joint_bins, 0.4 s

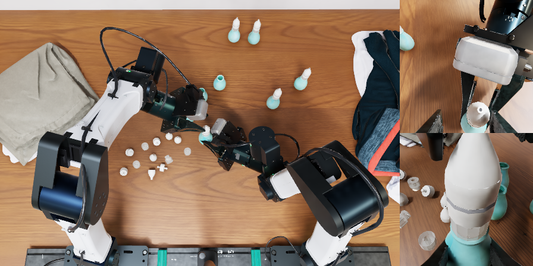R joints 28 108 24 60 -29 -11, 305 4 65, 48 80 -37, 85 -52 -1, 27. L joints -15 109 76 -49 55 81, 320 19 146, -13 -81 -57, -98 18 -2, 38. Camera 24 30 908, 33 -1 -94, 0 -100 1

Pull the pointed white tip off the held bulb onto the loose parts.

128 128 128 128 128 128 44 128 128 130 127 127 127 103
